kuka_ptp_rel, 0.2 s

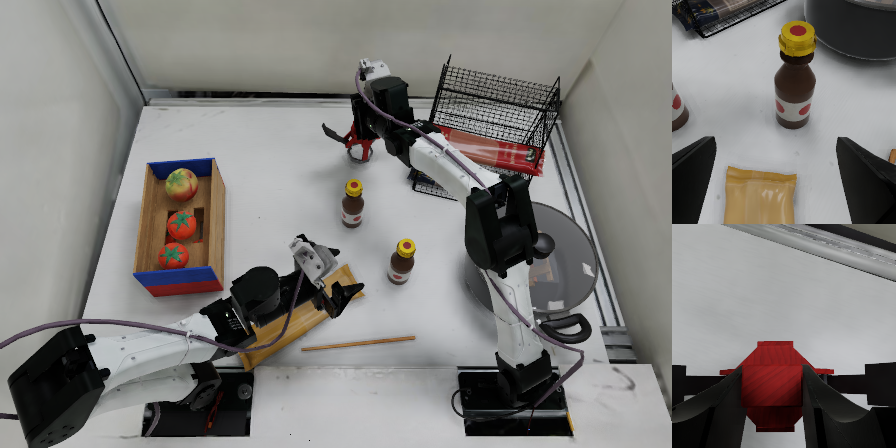R joints 27 131 111 -8 5 3, 580 -25 140, 82 32 -47, 36 -93 -1, 32. L joints -56 57 16 35 1 1, 192 23 162, 55 -83 -9, -83 -55 1, 79. Camera -155 46 951, 49 -1 -87, 0 -100 1

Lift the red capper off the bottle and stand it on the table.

R: PTP_REL {A1 0.00, A2 0.14, A3 -0.73, A4 0.91, A5 0.00, A6 0.00}
R: GRIP(0.0)
L: GRIP(79.7)
